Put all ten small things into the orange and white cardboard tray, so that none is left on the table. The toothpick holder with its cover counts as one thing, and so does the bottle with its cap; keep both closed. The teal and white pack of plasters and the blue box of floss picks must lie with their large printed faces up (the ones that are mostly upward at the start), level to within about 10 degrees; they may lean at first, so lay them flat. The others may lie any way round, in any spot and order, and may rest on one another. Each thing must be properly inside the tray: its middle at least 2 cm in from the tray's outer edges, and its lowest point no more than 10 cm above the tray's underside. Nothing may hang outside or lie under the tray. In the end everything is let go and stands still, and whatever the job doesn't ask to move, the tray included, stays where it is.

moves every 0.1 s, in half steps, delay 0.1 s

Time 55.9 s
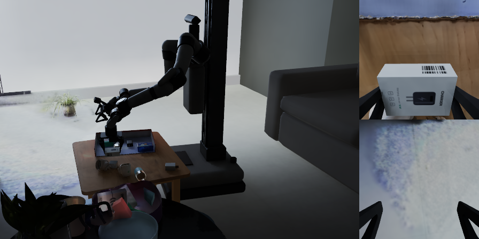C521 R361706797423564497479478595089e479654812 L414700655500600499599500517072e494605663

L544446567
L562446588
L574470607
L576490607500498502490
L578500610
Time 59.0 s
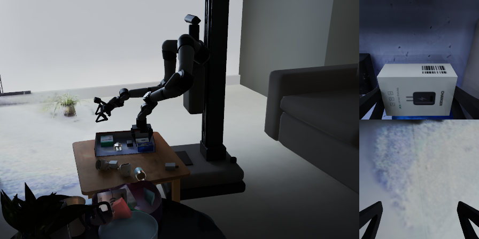C521 R361706797423564497479478595089e479654812 L446710703500600499598500518072e502610662

L499508504500500500514
L500504502500500500514
L502502500500500500511
hold
hold
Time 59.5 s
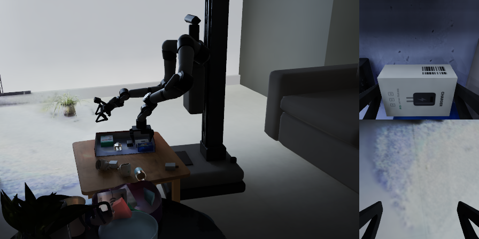C521 R361706797423564497479478595089e479654812 L445711703500600499598500518084e502610662

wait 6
L500484500
L500468500
L500432492500498500500
L500404482500496498500
L492408445498488500500
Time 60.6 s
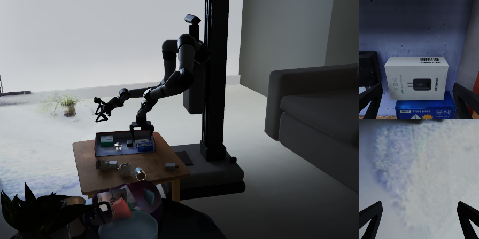C521 R361706797423564497479478595089e479654812 L446702703500600500598500518084e503606661

L489428411498482500500
L488460380498476498500
L491482369500474498500
L492498363500472498491
L496506362499472496491
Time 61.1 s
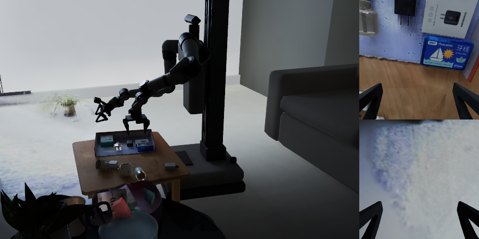C521 R361706797423564497479478595089e479654812 L440688675498600499593502537080e511592655

L495508368501474496494
L492504373501474496500
L492504371501472496500
L491506375502472498500
L488506382504474499500
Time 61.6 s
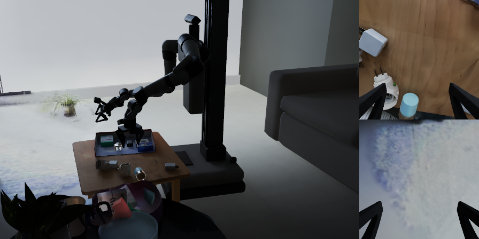C521 R361706797423564497479478595089e479654812 L437688643499600498583502556075e512591654

L488508391505476497500
L488508417502482498500
L490508442502488498500
L493518478504494499500
L495526495
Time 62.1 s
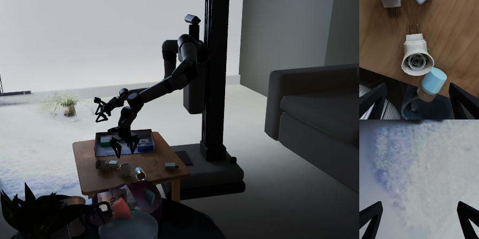C521 R361706797423564497479478595089e479654812 L435688619499600498572502569075e507596655

L499534506
L499534506
L497520503
L495508503
L496500501
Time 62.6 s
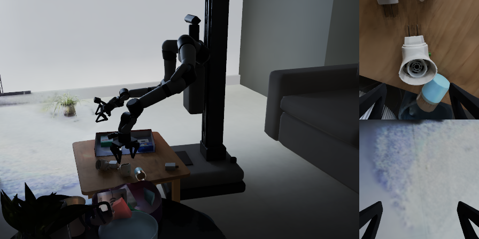C521 R361706797423564497479478595089e479654812 L435694619501600500572500570075e505601656

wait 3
L496510501500502502500
L493520505502504502500
L497542505
L501560506
L502562509
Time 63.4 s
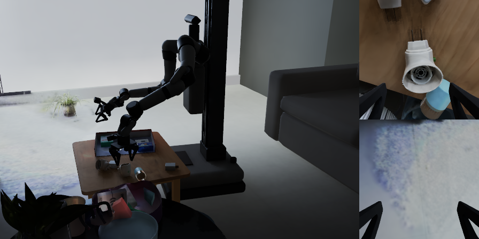C521 R361706797423564497479478595089e479654812 L434700618499600499573501569075e503604658

L502554511
L501536506
L499522504
L500512502500500498462
L500504502500502500462
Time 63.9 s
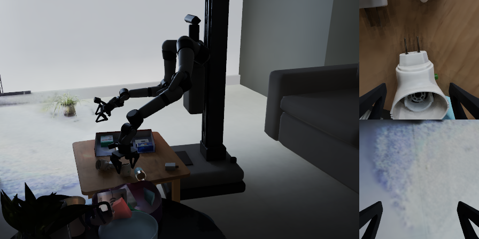C521 R361706797423564497479478595089e479654812 L434707619499600500573500568067e500610660

L499502504500502500477
L502504502500500500487
L502502500500500500487
L502502502500500498487
L502494502
L500486502
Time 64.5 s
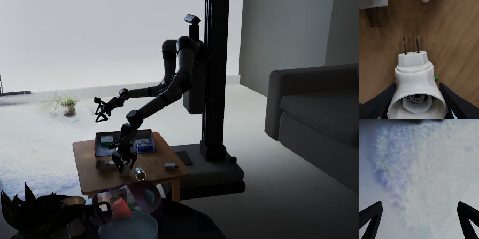C521 R361706797423564497479478595089e479654812 L434708619499600500573501568050e500610660

L502466502
L500444498
L498440491
L498452489
L503478497
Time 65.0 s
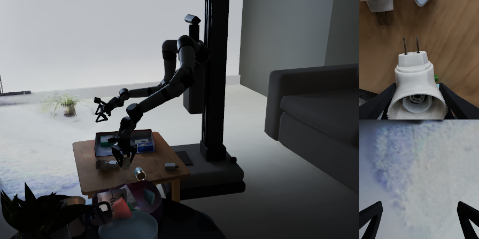C521 R361706797423564497479478595089e479654812 L434699619500600500574501568050e503605658

L502494500
hold
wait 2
L492500519502504500490
L482500533502508500490
L457500572500518500490
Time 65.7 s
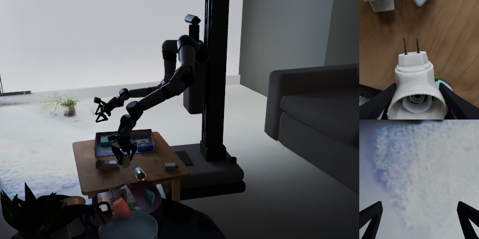C521 R361706797423564497479478595089e479654812 L433697622500600500575500566050e503603658

L437496598500526500490
L416496627502534502490
L416496626502534502490
L418498625502534502490
L420498625500534502490
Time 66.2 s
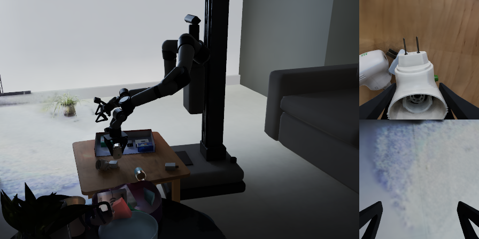C521 R361706796423564497478478595089e479654811 L419698646501600500588499547050e497605661

L419496629500534502490
L420496627502534500490
L431510603502528500490
L447528580500522500490
L473542547500512500490
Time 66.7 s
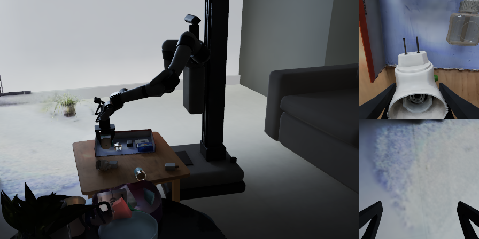C521 R361706797423564497478478595089e479654812 L401698674500600500598500522050e484610671

L488548526
L497540505
L500528502
L495510505500502502517
L493502503500502502517
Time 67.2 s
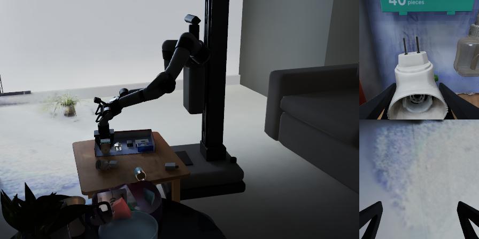C521 R361706797423564497479478595089e479654812 L400707679502600500598498519052e480615677

L494502501500500502514
L496502499
L494502499
L494500501
hold
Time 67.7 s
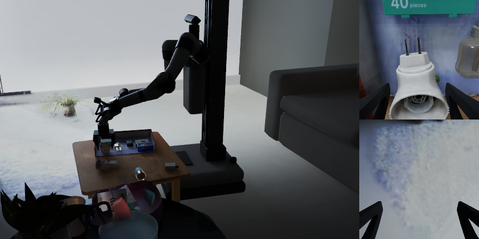C521 R361706797423564497479478595089e479654812 L399707679501600500598499519066e480615677

hold
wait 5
L500482498
L500462498
L508428490
L517408477
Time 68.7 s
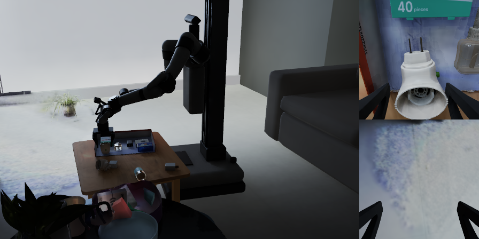C521 R361706797423564497479478595089e479654812 L399702680500600500598500518066e482613675

L545430436504498501500
L571460405506494499500
L595492380505492497495
L603506378506494499495
L600506383508494500500
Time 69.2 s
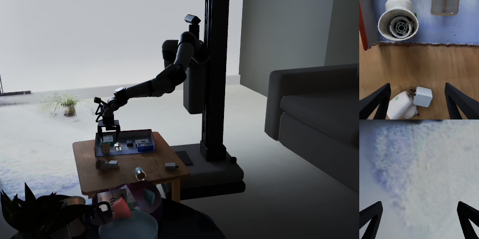C521 R362706797423564498479478595089e480654812 L411689662498600505598501520063e495601662

L600504383508494500500
L598502383508494500500
L601504379506492499500
L603506379506492499500
L601506385508492500500
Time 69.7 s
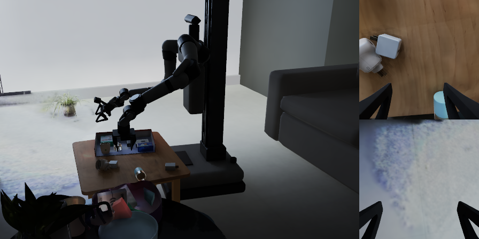C521 R362706797423564497479478595089e480654812 L434689633496599512597501523061e510595655

L585504404506494499500
L570504423504494499500
L539524462
L524546485
L508554508505502497500
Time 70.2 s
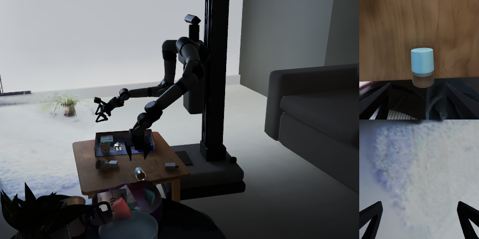C521 R361706797423564497479478595089e479654812 L450691612494599514596502528061e513596653

L503550513
L501526506
L503510505
L503502503
hold
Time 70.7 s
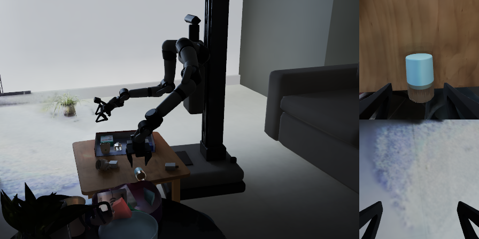C521 R361706797423564497479478595089e479654812 L450698613495599516596501528061e511603655

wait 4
L502510509500496498500
L502520517500490498500
L501538515500492500500
L497550503
L498554502
L498552510
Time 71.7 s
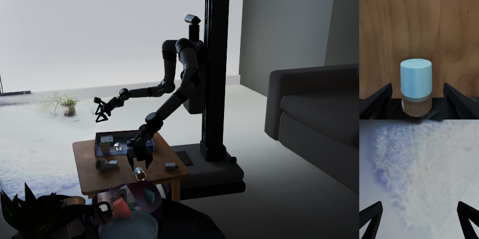C521 R361706797423564497479478595089e479654812 L451705615495599515595499532061e510606655

L496538509
L495524505
L495512503502500502466
L496506501500500502466
L500504500500500500480
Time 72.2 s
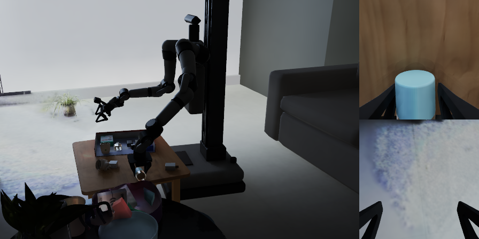C521 R361706797423564497479478595089e479654812 L451711616495598517595500532042e507611657

L500504500500500500486
L500496500500500500486
L500490500500500500486
L500466500
L497446497
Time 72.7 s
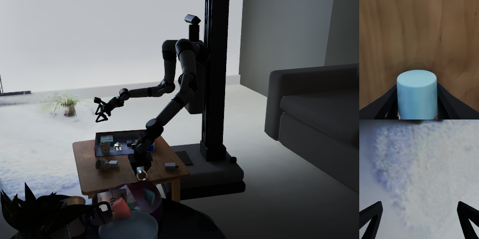C521 R361706797423564497479478595089e479654812 L452710617496598518595498531042e508610657

L494440488
L493446484
L497472493
L498492500
hold
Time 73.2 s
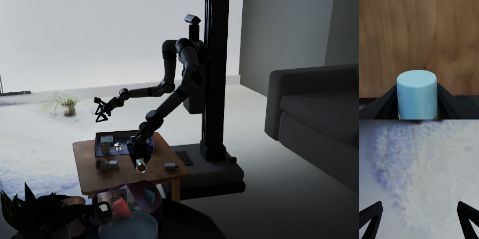C521 R361706797423564497479478595089e479654812 L451700616495598517595500531042e512601654

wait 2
L498482518
L496466536
L488460569497502503490
L488462592495502503490
L488476618499506504490
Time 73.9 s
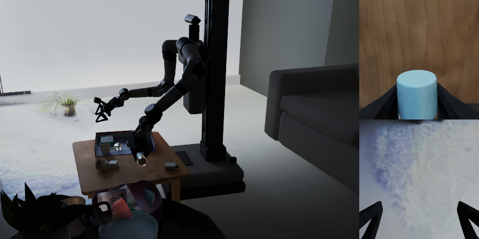C521 R361706797423564497479478595089e479654812 L451695631497598517595498530042e517593653

L487488622499506504490
L489492623
L486492626498504502490
L485492630499506504490
L483494629499506504490
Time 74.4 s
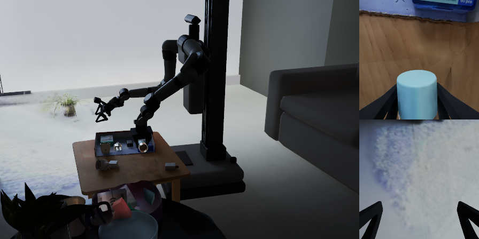C521 R361706797423564497479478595089e479654812 L450694661498599517596498527042e519587654

L482496635499506504490
L481496637499508504490
L480496641501508504490
L480496641501508504490
L480496641501508504490e452568520
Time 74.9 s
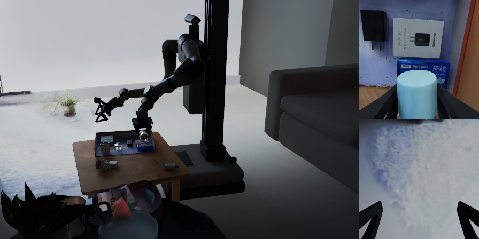C521 R361706797423564497479478595089e479654812 L448694694498599516597498523042e513594656

L480496641501508504490e444574528
L488510626503506503490
L495524612504506501490
L491546568
L490564535
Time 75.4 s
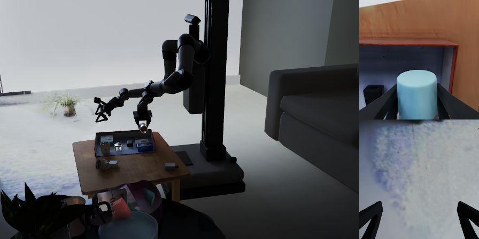C521 R361706797423564497479478595089e479654812 L445697726497598517598500518042e501610663

L496564507
L500554508
L496534507
L495522503
L493510503499502504516
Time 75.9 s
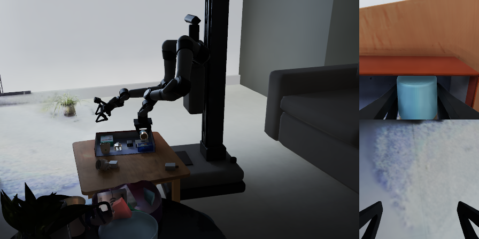C521 R361706797423564497479478595089e479654812 L445708726498599517598499519042e499618666

L494506501499502504516
L494504501500500502513
L494504499
L494502499
L496502499
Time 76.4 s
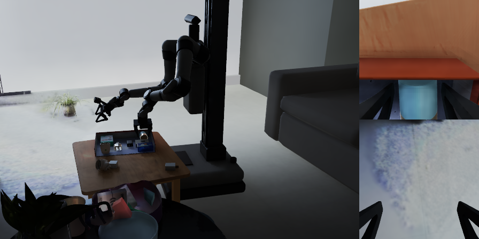C521 R361706797423564497479478595089e479654812 L445709726497599516598500518056e499617666

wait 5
L500482498
L501464496
L516428467499486494500
L533404436497474487500
L544418395494460482500
L555444375491452477500
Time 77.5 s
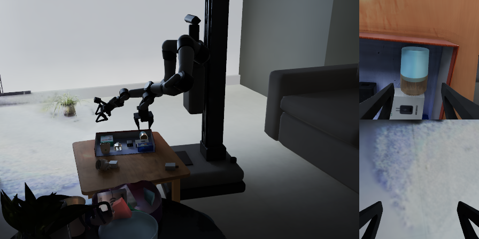C521 R362706797423564497479478595089e479654812 L448692716500599515594495534056e505608660

L570478364489448475500
L576498373489448475500
L574506373487448477500
L571506375487448477500e536446486
L571506375487448477500e528444492
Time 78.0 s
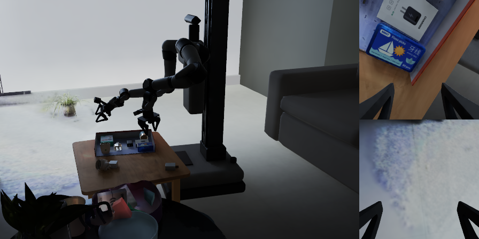C521 R361706797423564497479478595089e479654812 L464690685514599509566484573056e517597654

L563498367482448480500
L553494366479450483500
L566500371480448481500
L569504376480450481500
L564500377479450483500
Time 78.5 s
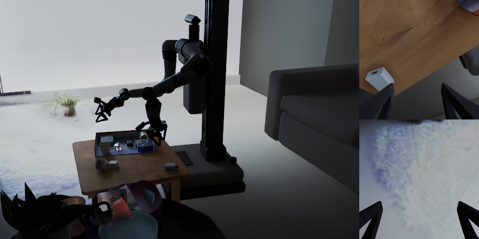C521 R361706797423564497479478595089e479654812 L476689655525597503528490595056e522589652

L551504401483460486500
L544510424486470489500
L524538464493482494500
L510564492498492498500
L504562511
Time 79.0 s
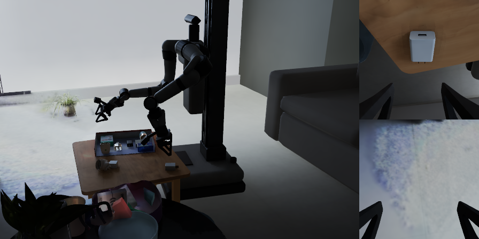C521 R361706797423564497479478595089e479654812 L486693633533594498500502600056e522591652

L500546508
L498520502
L495506503
L497502503
L497502503
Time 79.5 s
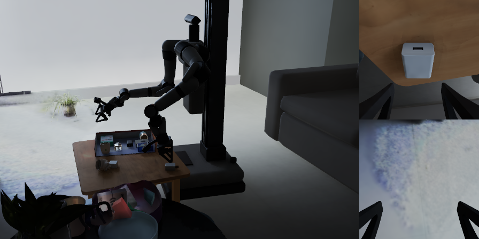C521 R361706797423564497479478595089e479654812 L487701634534594498500502600056e520598652

L497500503
L497500503
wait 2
L500508502504498499500
L498516500506498499500
L501530496
L502542500
L501546504
L503542505
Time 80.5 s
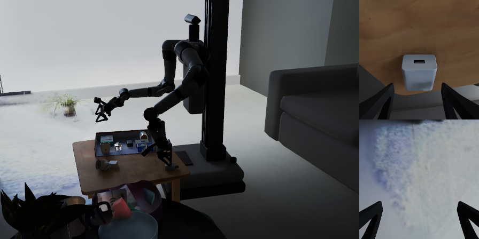C521 R361706797423564497479478595089e479654812 L486707634534594501499499600056e519602653

L500526502
L500516500
L502510498498500500466
L502506498498500500466e489496502
L502504498498500500480e489494502
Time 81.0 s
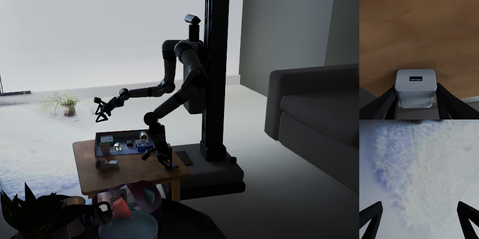C521 R361706797423564497479478595089e479654812 L486711635534594502499498600041e518605654

L503504497498500500485
L500496498500500500485
L500488498500500500485
L502464498
L504446499
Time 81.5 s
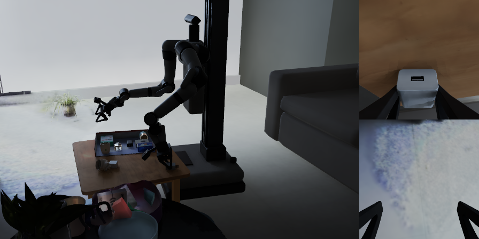C521 R361706797423564497479478595089e479654812 L486710635533594503499498600039e517603654

L502444490
L505454489
L507476495
L507492497
L506498499
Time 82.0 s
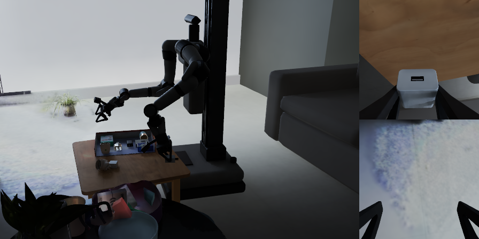C521 R361706797423564497479478595089e479654812 L486700635533594502499498600039e519596653

L506498499
L506498499
L504498499
hold
hold
hold
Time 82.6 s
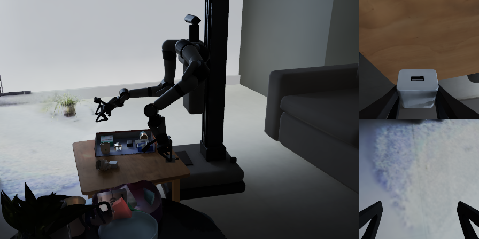C521 R361706797423564497479478595089e479654812 L486700635533594502499498600039e519595653

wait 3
L493486515500508500490
L483472531502518502490
L459474565502538509490
L446480586502554511490
L435494608502564511490
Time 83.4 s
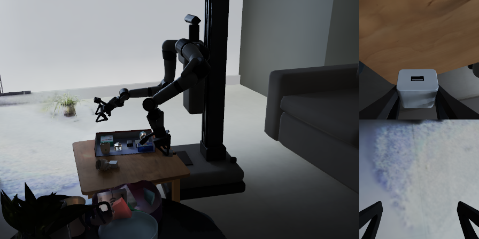C521 R361706797423564497479478595089e479654812 L482695644531595496518498598039e519593653

L429500615502566509490
L425504625503568507490
L422502626501568506490
L417496625499568506490
L412494626497568503490e395498546
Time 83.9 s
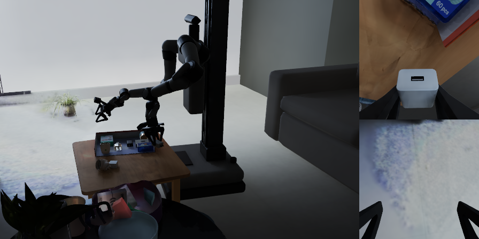C521 R361706797423564497479478595089e479654812 L467696672520596480571500571039e510597657

L411492621496566501490e380488561
L409490615494566501490
L418500599493554503490
L439514581494542501490
L467532546498524500490
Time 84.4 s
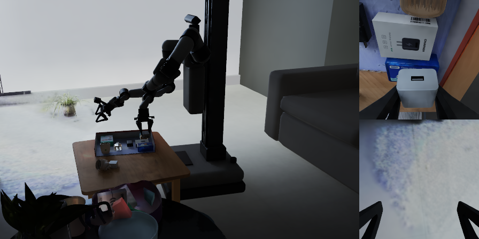C521 R362706797423564497479478595089e479654812 L450695699507594467597501525039e486596671

L486544524500510498490
L491536504
L498528508
L496514509502502500519
L493508505502502502519e492498506
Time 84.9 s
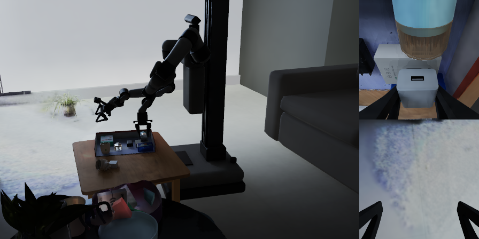C521 R362706797423564497479478595089e479654812 L449702703507594465598500519041e480600676

L493504505502502502515e492496506
L495502503
L491502504
L493502505
L497504503
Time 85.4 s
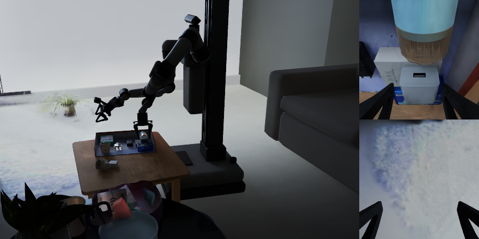C521 R362706797423564497479478595089e479654812 L448703703506594466598501518056e480599677

hold
hold
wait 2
L500484500
L502466500
L497448493500496502500
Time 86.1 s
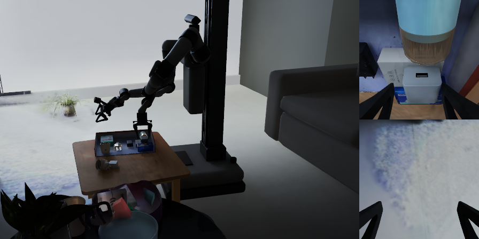C521 R362706797423564497479478595089e479654812 L447700704505594466599501517056e481598675

L498444481499492504500
L483462449505474515500
L470482424511460525500
L470502389516444530494
L478514378520436531494
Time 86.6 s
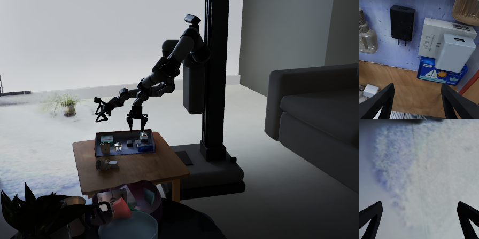C521 R362706797423564497479478595089e480654812 L438691691495596474589516542054e490595667

L471514375524434532500e579526450
L476518378527436527500e566516463
L471516375527434525500
L465512371527434525500
L471516383532436522500
